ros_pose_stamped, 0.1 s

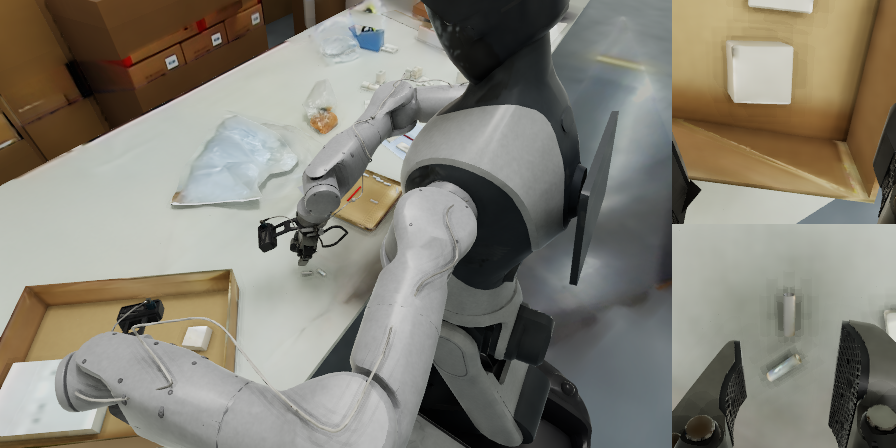R 325 171 79, 18 18 -97, 71 -71 0, 38. L 311 566 167, 29 -24 -93, -64 -77 0, 79. Camera -95 609 874, 38 -55 -74, -82 -57 0
right_pose: {position: {x: 0.3247, y: 0.1715, z: 0.0794}, orientation: {x: -0.917, y: -0.378, z: -0.117, w: 0.050}}
right_gripper: {position: 0.0378}
left_pose: {position: {x: 0.3107, y: 0.5662, z: 0.1666}, orientation: {x: 0.924, y: -0.333, z: 0.179, w: 0.064}}
left_gripper: {position: 0.0794}

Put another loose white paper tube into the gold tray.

right_pose: {position: {x: 0.3207, y: 0.1680, z: 0.0588}, orientation: {x: -0.923, y: -0.381, z: -0.053, w: 0.021}}
right_gripper: {position: 0.0219}
left_pose: {position: {x: 0.3106, y: 0.5664, z: 0.1664}, orientation: {x: 0.924, y: -0.333, z: 0.179, w: 0.065}}
left_gripper: {position: 0.0796}
